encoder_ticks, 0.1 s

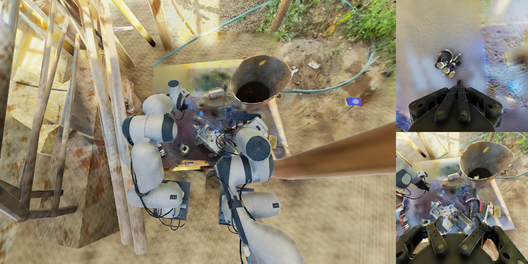R joints 9 -64 5 -163 -2 128 12, 347 -150 397, 49 0 -87, 2 -100 1, 89. L joints 3 38 -2 -106 2 144 -1, 634 231 13, -1 0 -100, 0 -100 0, 0. Camera 65 -9 1125, 33 7 -94, 10 -99 -4
2154,1325,2104,197,2026,3501,2185,89,2078,2486,2028,838,2069,3690,2039,0

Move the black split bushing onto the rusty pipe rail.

2154,1325,2104,197,2026,3501,2185,89,2081,2456,2025,834,2068,3666,2047,0
